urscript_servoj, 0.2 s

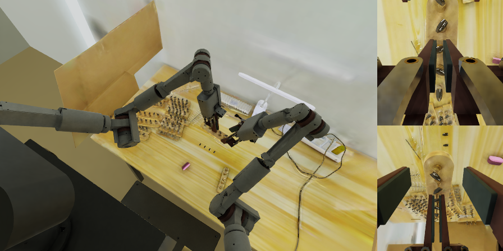R joints 139 -112 -72 -90 -1 132 98, 483 -104 166, 4 47 -88, -100 10 0, 54. L joints -131 -114 133 -85 -27 116 33, 490 -45 163, -2 -26 -96, -99 11 -1, 7. Camera 78 -165 853, 45 27 -85, 51 -86 0
servoj([2.4308, -1.9592, -1.2492, -1.5652, -0.0122, 2.3036, 1.7177]) # right
rq_move(78) # right
servoj([-2.2865, -1.9853, 2.3143, -1.4901, -0.4696, 2.0328, 0.5816]) # left
rq_move(233) # left

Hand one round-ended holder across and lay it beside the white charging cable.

servoj([2.4267, -1.9620, -1.2503, -1.5634, -0.0123, 2.2968, 1.7163]) # right
rq_move(73) # right
rq_move(255) # left
